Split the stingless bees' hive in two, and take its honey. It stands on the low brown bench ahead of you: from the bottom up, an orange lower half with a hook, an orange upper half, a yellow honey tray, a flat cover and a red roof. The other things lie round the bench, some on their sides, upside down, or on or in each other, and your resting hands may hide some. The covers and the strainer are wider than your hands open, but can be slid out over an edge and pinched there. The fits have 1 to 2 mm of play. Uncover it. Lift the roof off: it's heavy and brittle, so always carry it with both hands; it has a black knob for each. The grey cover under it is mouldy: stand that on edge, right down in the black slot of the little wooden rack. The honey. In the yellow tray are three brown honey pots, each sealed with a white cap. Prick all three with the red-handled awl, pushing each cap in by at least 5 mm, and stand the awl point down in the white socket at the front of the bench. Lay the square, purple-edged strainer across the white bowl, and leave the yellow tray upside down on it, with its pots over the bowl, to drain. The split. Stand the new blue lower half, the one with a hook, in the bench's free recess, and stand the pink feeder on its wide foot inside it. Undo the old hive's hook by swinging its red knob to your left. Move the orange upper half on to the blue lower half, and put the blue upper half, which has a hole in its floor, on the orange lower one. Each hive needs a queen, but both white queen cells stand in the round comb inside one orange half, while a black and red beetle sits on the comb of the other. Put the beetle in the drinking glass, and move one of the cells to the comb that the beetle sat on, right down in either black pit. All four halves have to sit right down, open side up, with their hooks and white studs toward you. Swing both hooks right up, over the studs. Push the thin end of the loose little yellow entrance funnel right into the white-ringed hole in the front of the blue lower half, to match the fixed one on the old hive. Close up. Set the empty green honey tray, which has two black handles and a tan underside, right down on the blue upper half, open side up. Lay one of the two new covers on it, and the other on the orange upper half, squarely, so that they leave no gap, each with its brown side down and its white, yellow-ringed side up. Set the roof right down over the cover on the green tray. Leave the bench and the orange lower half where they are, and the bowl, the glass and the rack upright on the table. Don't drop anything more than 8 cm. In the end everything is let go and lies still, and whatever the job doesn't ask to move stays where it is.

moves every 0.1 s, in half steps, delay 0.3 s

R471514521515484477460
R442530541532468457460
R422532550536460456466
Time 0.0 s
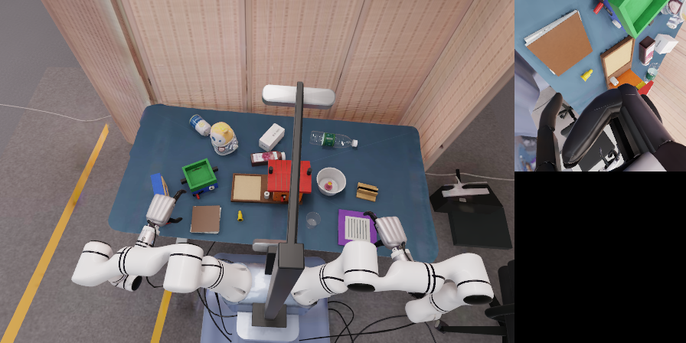C560 R604773346445578530490459591096e631696286 L433777371567566534517441579095e396711304

R424532549536462454481
R424532549536462452494
R424534547536460452500
R426534547536460452500
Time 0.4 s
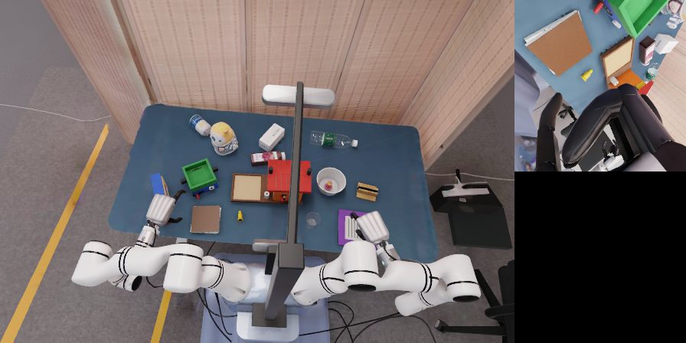C560 R593778354463585537457449575040e631707289 L433777371567566534517441579095e396711304

R426534547536462450500
R426534547536462450500
R426534547534460450500
R426534549534460450500
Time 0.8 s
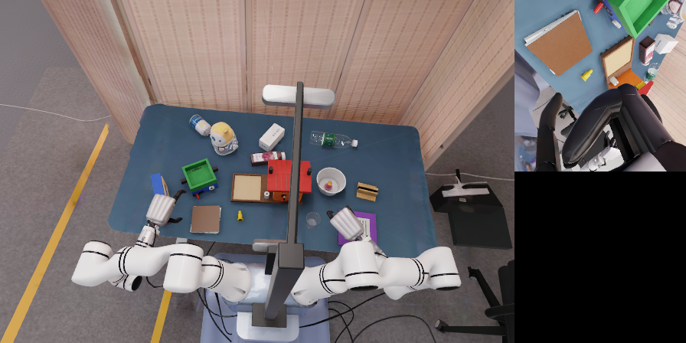C560 R578786365483583553422456544036e628719299 L433777371567566534517441579095e396711304

R428534549536460450500
R428536547536462450500
R428536547536462450500
R432532543532464455500
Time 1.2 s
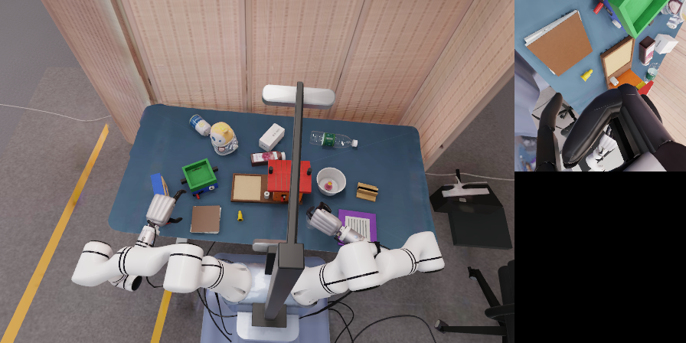C560 R564793375495570571402483509036e624724312 L433777371567566534517441579095e396711304

R440528541528468457500
R457522528515482475500
R473516519504496494500
R486510509
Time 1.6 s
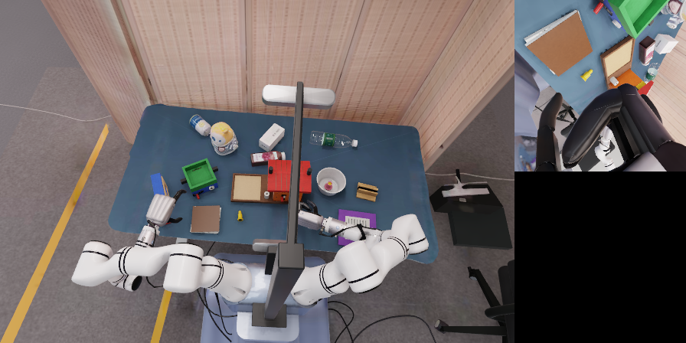C560 R550799384495551586403519483036e618726324 L433777371567566534517441579095e396711304

R496502504
hold
hold
hold
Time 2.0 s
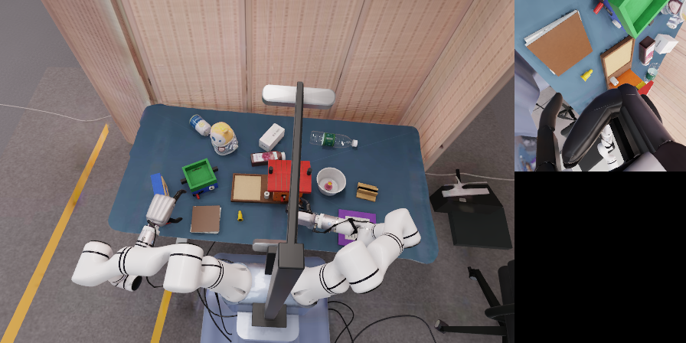C560 R545802388495548588406527480036e614727329 L433777371567566534517441579095e396711304

R490502508
R481502517
R475504515
R474506511
R472508505
R472508503
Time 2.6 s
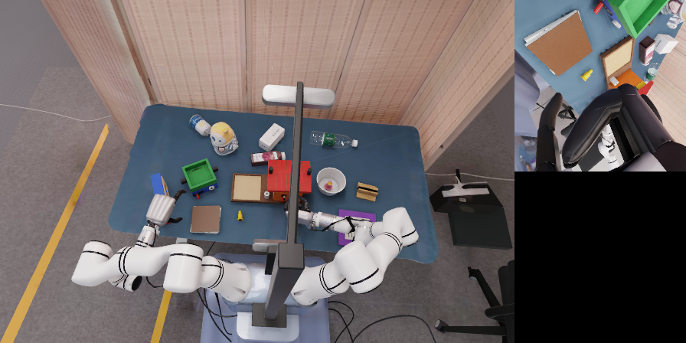C560 R542802390495548588406527480036e613728330 L433777371567566534517441579095e396711304

R482504501
R484506501
R484508501
R484508501
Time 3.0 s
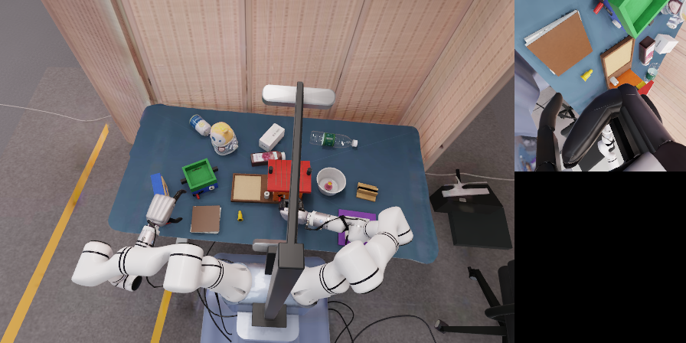C560 R537804391495548587406527480036e610730331 L433777371567566534517441579095e396711304

R490506500
R494506500
R494508500
R492510500
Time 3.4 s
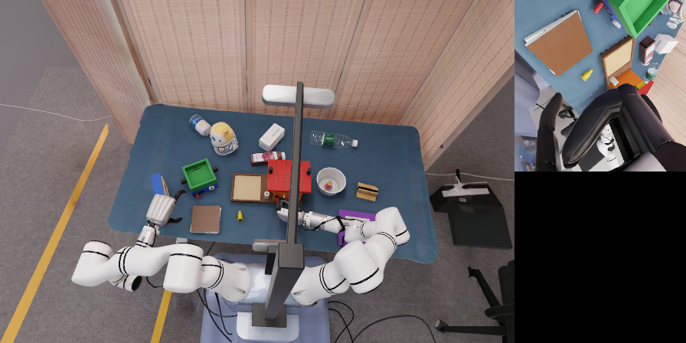C560 R534805391495548587406526480036e609732332 L433777371567566534517441579095e396711304

R492510500
R492508500
R494504498
R496502498
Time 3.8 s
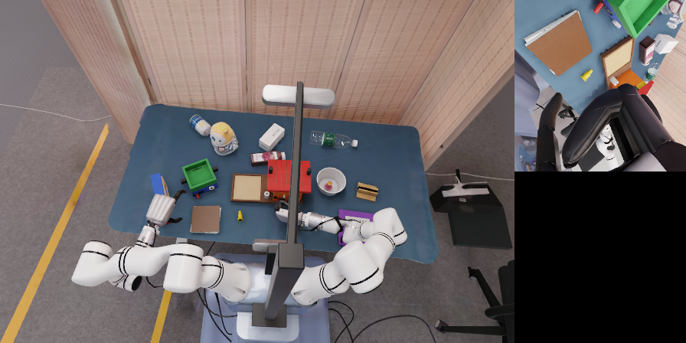C560 R533807391495548587406527480036e607733332 L433777371567566534517441579095e396711304

hold
hold
hold
hold
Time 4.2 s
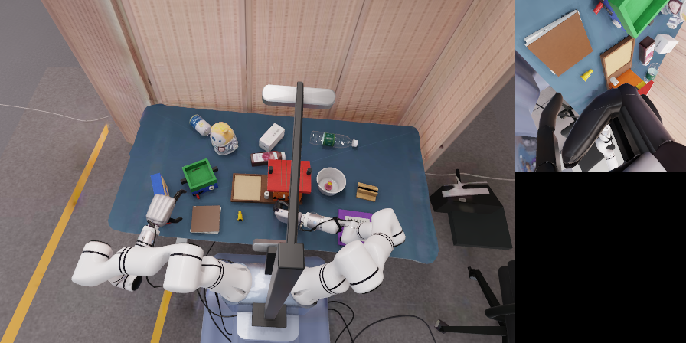C560 R532808391495548587406526480036e607734331 L433777371567566534517441579095e396711305

R499484482 L545500524488502491460
R500466464 L590498548477502481460
R502452464504490508500 L617492561473506475468
R503448472511482516500 L615492561473504475484
R503434482509488516500 L615494559473504475494
R508422492503498516500 L619494557473506475500
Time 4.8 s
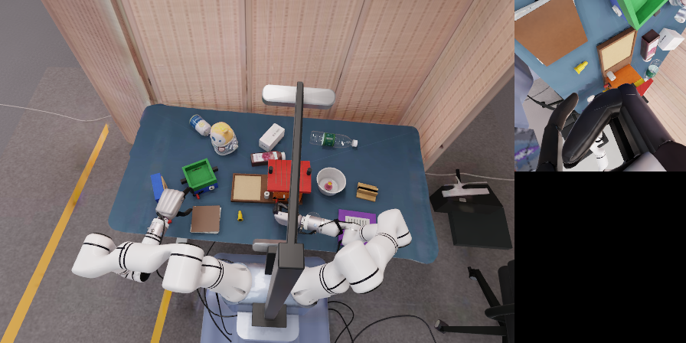C560 R532803386493547588406526478036e610731330 L444777377573563527513449585050e397709310

R522422509499508514500 L619494559473506475500
R535428518497512514500 L621492557473506475500
R551442530497514512500 L619492557473506475500
R564454537497514512500 L621492557473506475500
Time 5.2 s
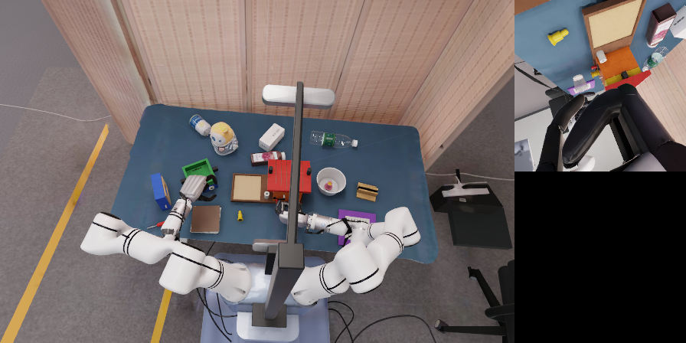C560 R533789384483542589405516474036e615726329 L466777390583554513507466594039e401706324

R574462551495524512500 L619492559473506475500
R579466561492534510500 L619492559473506475500
R566472553490534508500 L598494550479504481500
R552478544490530506500 L582496538483504485500
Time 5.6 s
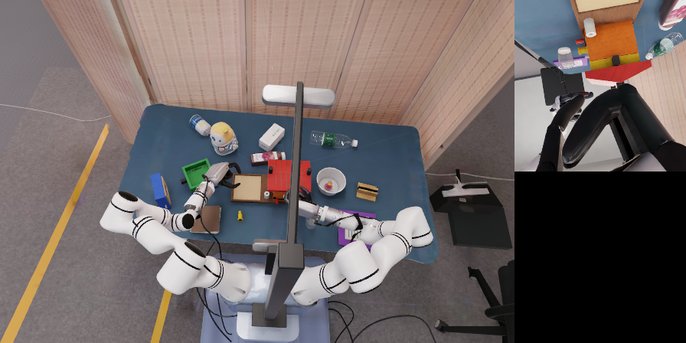C560 R544778390489543589401506484036e620719326 L489776402592539502505485599039e411706339

R528496537494518502500 L559502519490502492500
R512512534498506500500 L546506504
R501512518 L526504499
R498502504 L508504498
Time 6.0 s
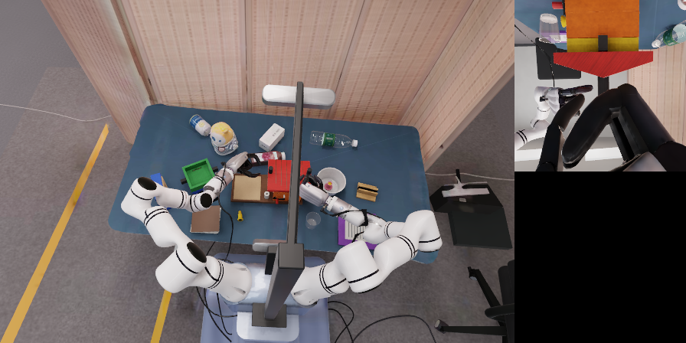C560 R556773401505548587400501505036e623716323 L507775411596527495506499600039e421706350

hold
hold
hold
L512504501
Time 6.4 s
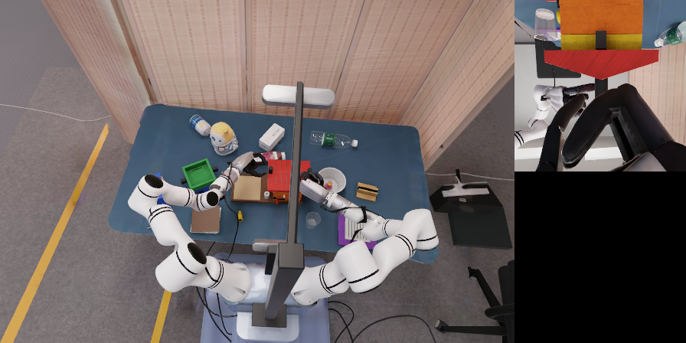C560 R557774404507549587400501507036e622717324 L512776411596526494506500600039e425707352

L524506501
L522502499
R500504506 L514502499
R501508514 L510502502
R499508514 L512502499
R498506510 L510502500
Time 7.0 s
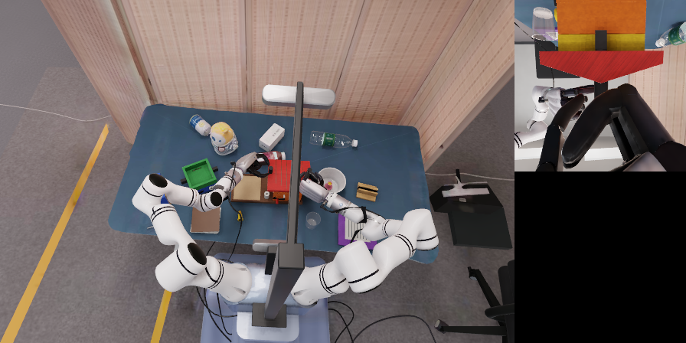C560 R557774404506549587400501507036e621717324 L515777411596526494506500600039e427708353

R498506510 L508502500
R500506510 L508502500
R500506510 L508502500
R500504508 L506502500
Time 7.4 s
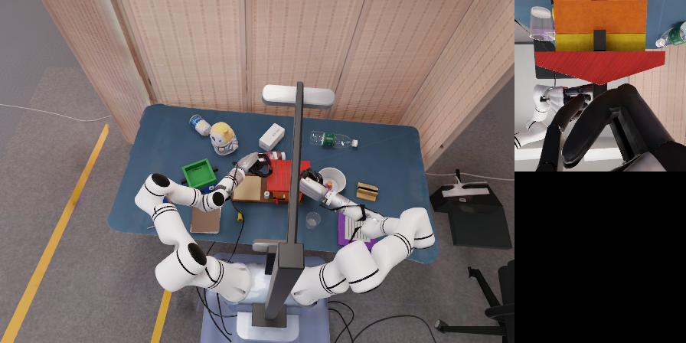C560 R557776407506549587400501507036e620719326 L517777411596526494506500600039e429709354

R498502504500500500465 L504502500500502500463
R498500502500500500465 L502500500500502500463
R500500500500500500487 L502500498500500500487
R500500500500500500487 L502500498500500500487
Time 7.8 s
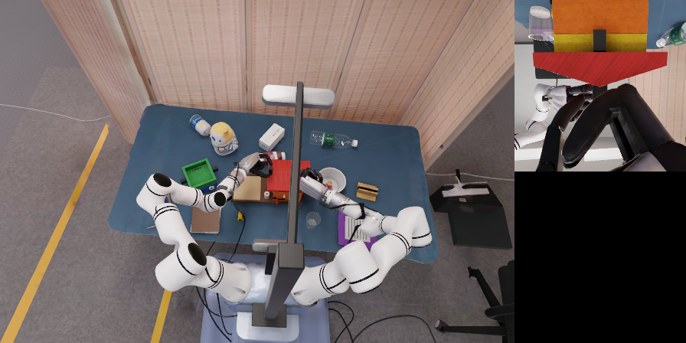C560 R557777409506549587400501507027e619720327 L518777411596526494506500600028e430709354

R500500500500500500487 L502500498500500498487
hold
hold
hold
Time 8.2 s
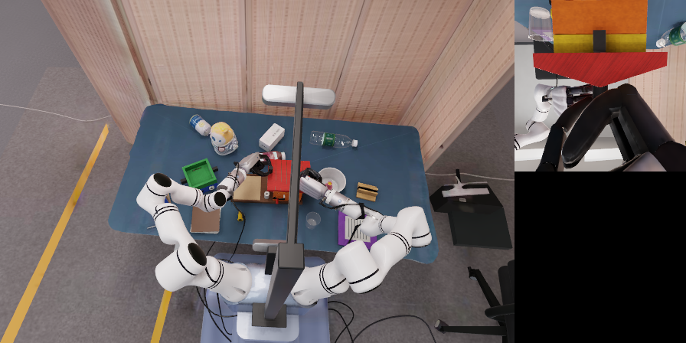C560 R557777409506549587400501507018e619720327 L518778411596526494506499600017e430709354

hold
R500478500 L502478498
R500456500 L502456498
R487464475 L489460472
R474484445 L475482443
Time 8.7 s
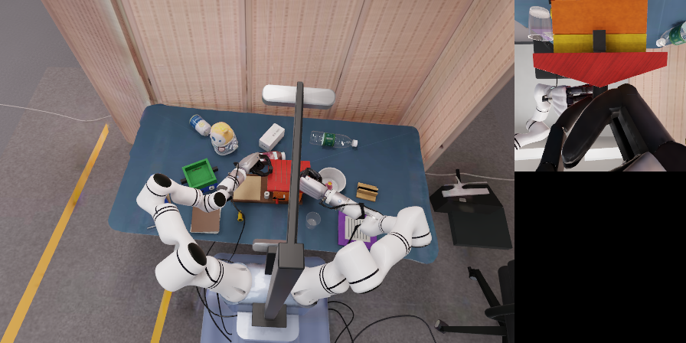C560 R556777409506549587400501507018e619719327 L517777411596526494506500600017e429709354

R463500424 L464498422
R460498420 L462496418
R458498418 L460496414
R458500416 L460498412
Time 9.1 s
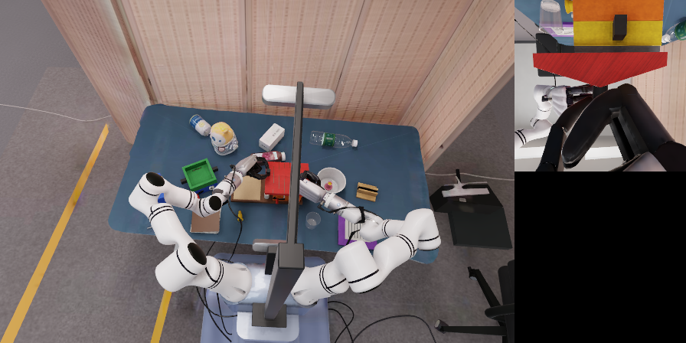C560 R553772401507549587400501507018e623716322 L514773403596526494506500600017e425706352

R460506418498498502490 L460504414
R460512420 L462510416
R465532429 L467530427
R471550439 L471550437500498500490
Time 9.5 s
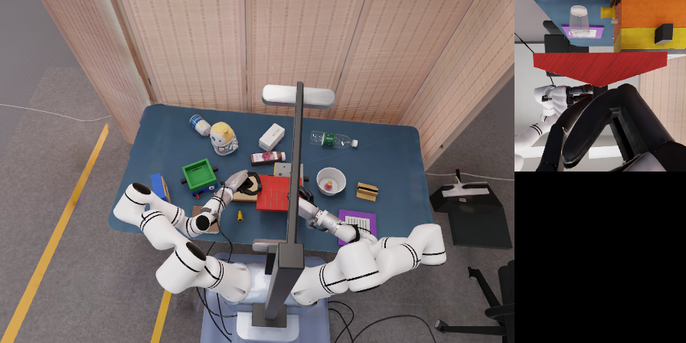C560 R545772384507549587400501507018e625720313 L506773386596526494506499600017e415708344

R478570457 L480570453
R485582471 L487584469
R489588478500498500490 L491590476
R491588480 L493590478
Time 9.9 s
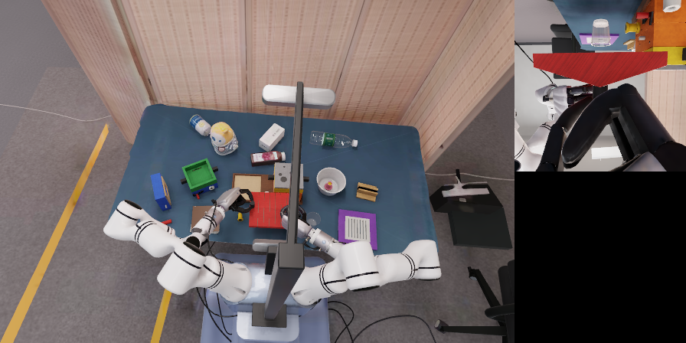C560 R538780370506549587400501506018e623730305 L499781372596526495506499600017e409717335

R491580482 L493584482
R491574484 L493576482
R494552490 L496554490
R498534496 L500536496
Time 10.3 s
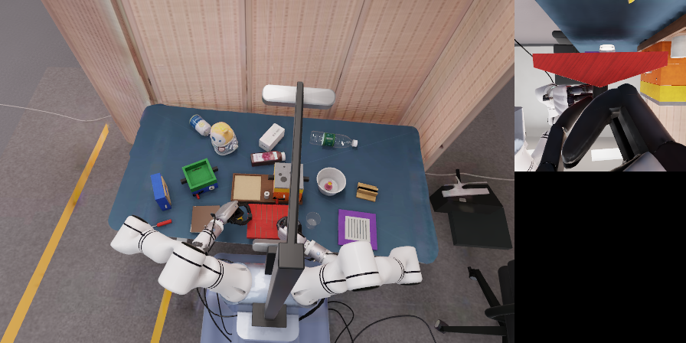C560 R536798366505549587400500505018e615742304 L497799367597526495505500600017e411729329

R500514500 L502516500
R498504498 L500504498
hold
hold
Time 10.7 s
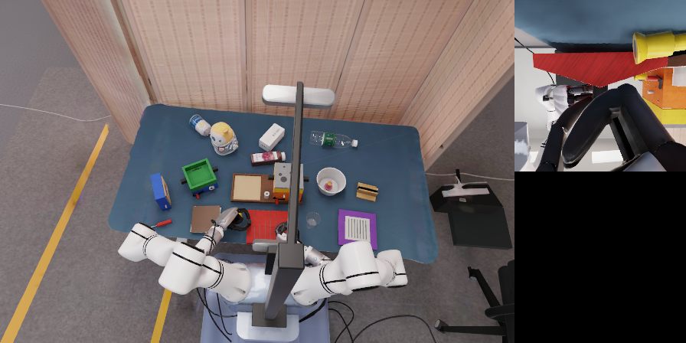C560 R535808364505549587400501505018e608748304 L496809366596526495505500600018e414736326

R498502500 L500502500
R498506498502500500490 L500508502
R500508498504502500490 L502512500502502498490
R498506498 L502508500
hold
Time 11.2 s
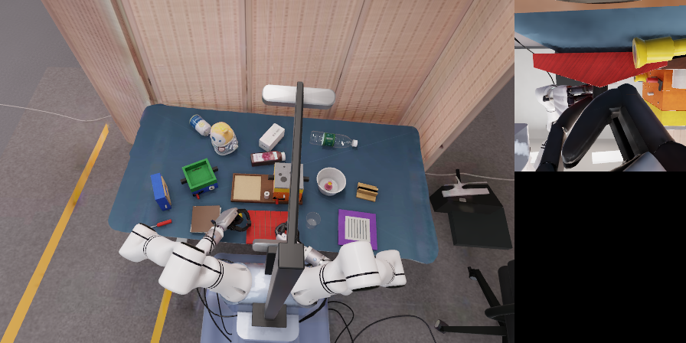C560 R535809364505549587400501506018e607749303 L496810366596526495505499600017e415737326

hold
hold
hold
R498498498500500500530 L500500500500500500530
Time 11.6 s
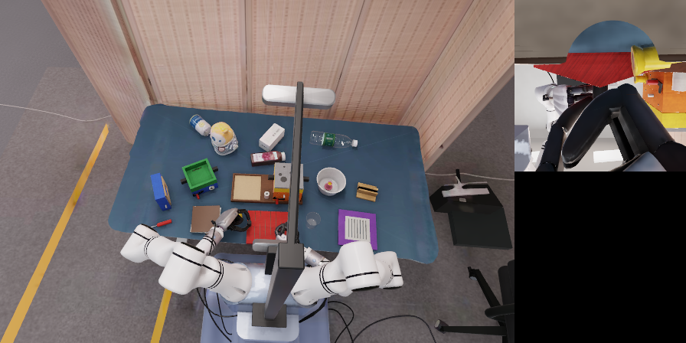C560 R535810364506548588400501506018e606751303 L496811366597525495506499600018e415738325

R498498498500500500530 L500500500500500500530
R500498500500500500517 L500500498500500500518
R506502502500500498505 L496502500500500502506
R504502502 L496502502
L496502502
hold
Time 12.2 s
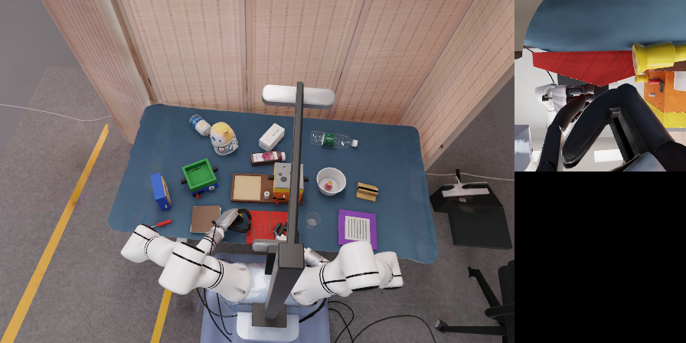C560 R534810364506548588400501506036e606751303 L497811366597525494506498600035e416738325

R499486474 L468492503
R498470448 L440484505
R505458474483506523513 L426480507504500510500
R517448515466512544513 L428478507507500516500
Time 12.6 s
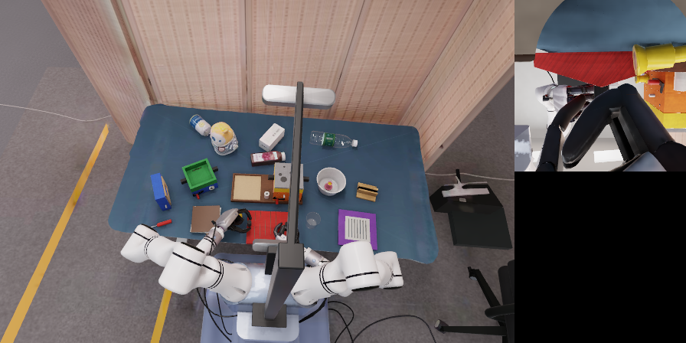C560 R535809363506547588400501506036e607750302 L496810366597525494506499600036e415737325

R524434539462516552507 L416466508507500522500
R524428541460516552500 L400462508507502526500
R522424545456516550500 L392458513509502528500
R520426549454516548500 L392458511509502528500
